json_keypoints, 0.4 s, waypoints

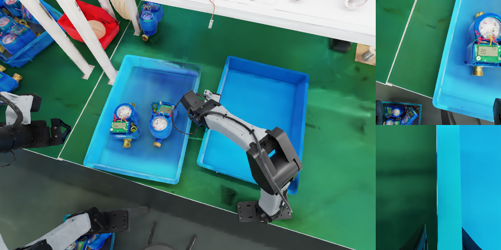R 382 -145 48, 38 -28 -88, -36 -92 14, 25. L 272 351 301, 46 -1 -89, 0 -100 1, 98. Camera 70 -38 802, 35 -1 -94, -7 -100 -2
{"right": {"points": [336.4, -111.3, 153.8, 390.1, -124.3, 44.9, 373.9, -166.2, 51.4]}, "left": {"points": [217.2, 352.9, 407.2, 272.0, 292.3, 301.2, 272.5, 410.5, 299.9]}}

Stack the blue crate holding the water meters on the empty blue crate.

{"right": {"points": [336.4, -91.7, 219.9, 399.3, -84.3, 111.1, 377.3, -156.6, 120.1]}, "left": {"points": [217.2, 352.9, 407.3, 272.0, 292.3, 301.3, 272.6, 410.5, 300.0]}}
